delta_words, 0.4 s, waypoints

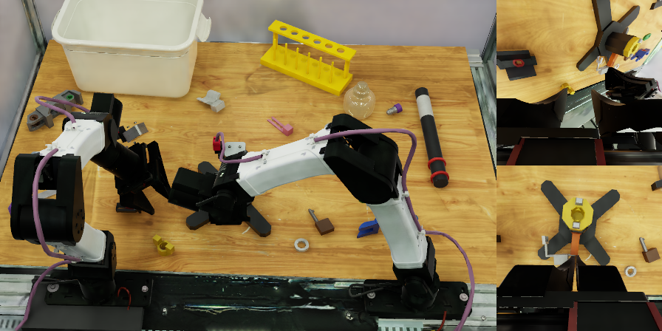R -37 1146 841, 3 72 69, 100 -3 -1, 0. L -179 1105 842, 53 83 15, 83 -55 11, 51. Camera 1199, 0 77 64, 100 0 0

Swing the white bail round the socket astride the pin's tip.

R left 2 up 6 away 4 tipaway 1 cw 1 tipleft 1 L right 0 close 1
